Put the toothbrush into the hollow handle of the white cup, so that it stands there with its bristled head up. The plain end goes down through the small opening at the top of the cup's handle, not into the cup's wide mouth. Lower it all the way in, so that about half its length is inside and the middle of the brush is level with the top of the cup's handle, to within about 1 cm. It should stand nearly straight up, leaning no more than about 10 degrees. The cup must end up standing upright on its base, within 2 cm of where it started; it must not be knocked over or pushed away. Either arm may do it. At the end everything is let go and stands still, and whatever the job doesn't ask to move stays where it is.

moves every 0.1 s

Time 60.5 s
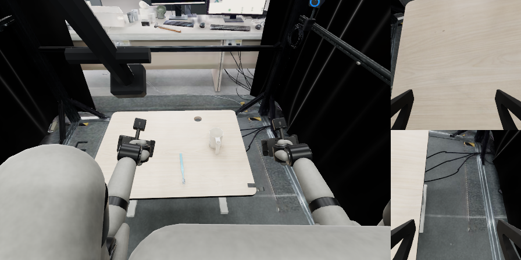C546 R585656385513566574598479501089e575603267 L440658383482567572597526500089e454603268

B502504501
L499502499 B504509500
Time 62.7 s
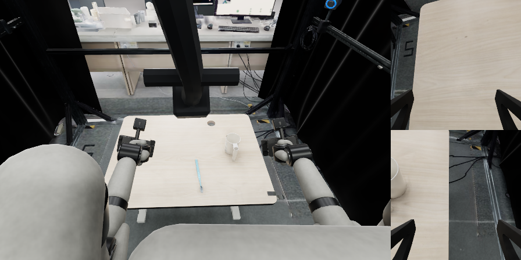C546 R587656387514566574598479501089e577602269 L442657385482567572597526500089e456603270

B509517500
B507513500
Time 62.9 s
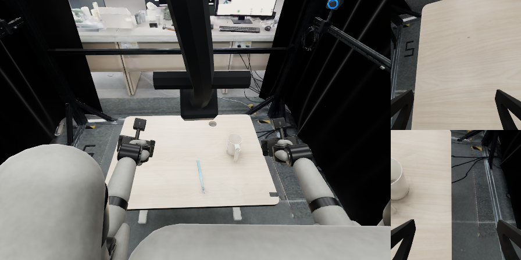C546 R587656385513566574598479501089e577603268 L441658383482567572597526500089e456603268

B504509500
B502505500
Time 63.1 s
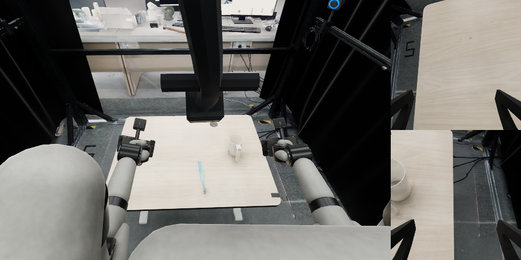C547 R585658386513566574598479501089e575605269 L439659383482567572597526500089e454605268

hold
hold
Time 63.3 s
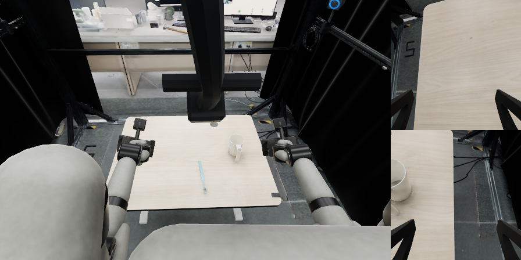C547 R585658386513566574598479501089e575605269 L439659383482567572597526500089e454605268

hold
hold
R489505498497495495460
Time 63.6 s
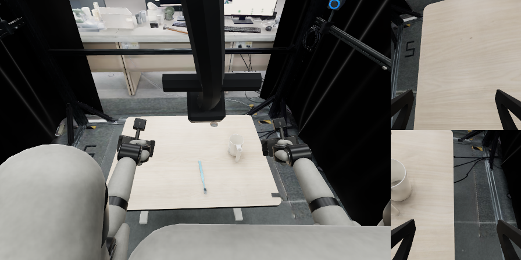C547 R584658386513566574598478502082e575605269 L440659383482567572597526500089e454605268

R478509496494489489460
R473510496493486486471
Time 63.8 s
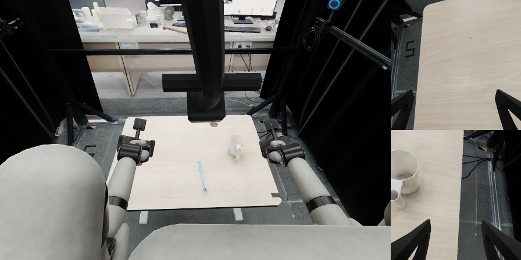C547 R577660385511568572595471512050e576604269 L439659383482567572597526500089e454605268

R480509496493487486491
R482510495492487486500
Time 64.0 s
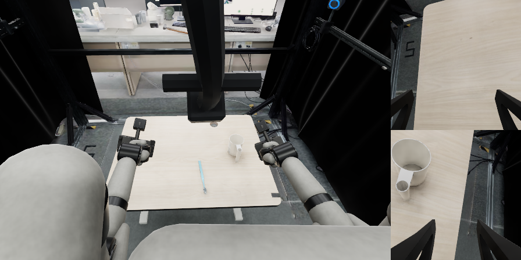C547 R573662384512571569590463522045e577602271 L440659383482567572597526500089e454605268

R479510496492486487500
R480509497493486488500
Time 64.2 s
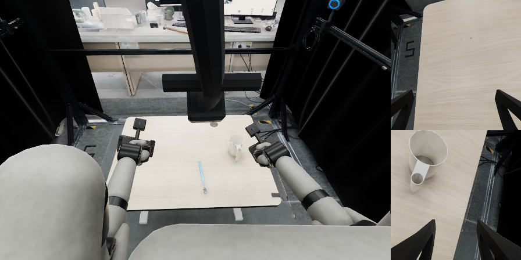C547 R567664383511574567584457534045e578601273 L440659383482567572597526500089e454605268

R481509497493486488500e501492511
R482509496493485487500
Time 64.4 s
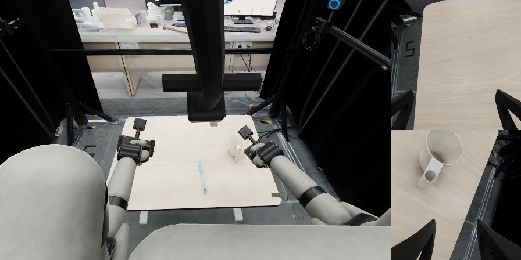C547 R563666382511576564576452544045e578599276 L440659383482567572597526500089e454605268

R480510496492485488500
R480509497493485489500
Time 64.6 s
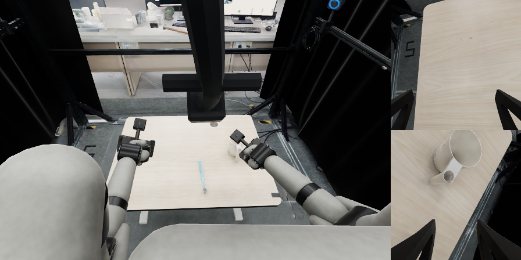C547 R558669381510579561566449555045e578597279 L440659383482567572597526500089e454605268

R484507499493485489500
R481507498493485489500
